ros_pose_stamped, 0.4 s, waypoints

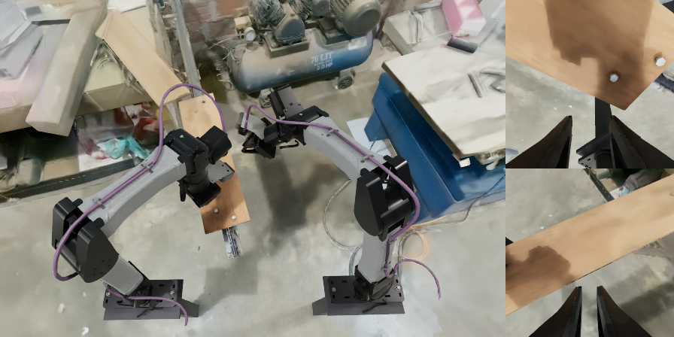R 370 9 900, 9 73 -68, 98 -18 -7, 13. L 225 131 882, 0 5 -100, -74 -68 -3, 32. Camera -90 -15 1625, 47 1 -88, -2 -100 -2
right_pose: {position: {x: 0.3697, y: 0.0093, z: 0.9000}, orientation: {x: -0.713, y: -0.575, z: -0.287, w: 0.282}}
right_gripper: {position: 0.0127}
left_pose: {position: {x: 0.2252, y: 0.1308, z: 0.8824}, orientation: {x: -0.916, y: 0.401, z: 0.012, w: 0.022}}
left_gripper: {position: 0.0321}

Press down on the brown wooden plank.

right_pose: {position: {x: 0.3676, y: 0.0680, z: 0.8854}, orientation: {x: -0.569, y: -0.687, z: -0.287, w: 0.349}}
right_gripper: {position: 0.0000}
left_pose: {position: {x: 0.2164, y: 0.1060, z: 0.8467}, orientation: {x: -0.885, y: 0.461, z: 0.064, w: 0.032}}
left_gripper: {position: 0.0287}
